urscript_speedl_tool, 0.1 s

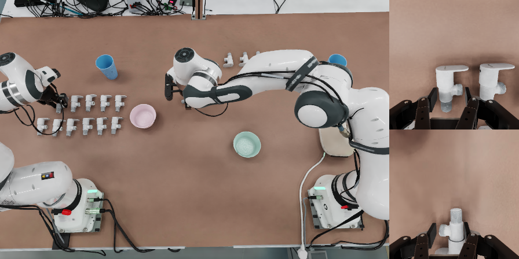R -35 1007 518, 1 100 0, -3 0 100, 51. L -655 1005 503, 0 100 0, 100 0 3, 51. Camera 1025, -1 94 35, 100 1 0

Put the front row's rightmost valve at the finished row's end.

speedl(in_tool([-0.002, 0.002, -0.062, 0.00, 0.00, 0.00]), a=5) # right
rq_move(109) # right
speedl(in_tool([-0.001, 0.009, -0.107, 0.00, 0.00, 0.00]), a=5) # left
rq_move(109) # left
